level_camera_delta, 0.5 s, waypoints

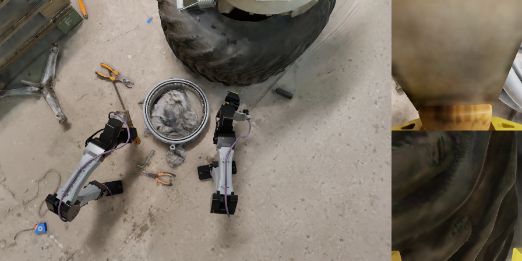R 146 1150 241, 20 55 81, -26 83 -49, 62. L -313 1187 95, 31 89 34, 94 -34 3, 31. Camera 1361, -1 100 8, 100 1 0

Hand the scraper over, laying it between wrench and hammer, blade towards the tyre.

R657547512444504511498 L469592413449555544469
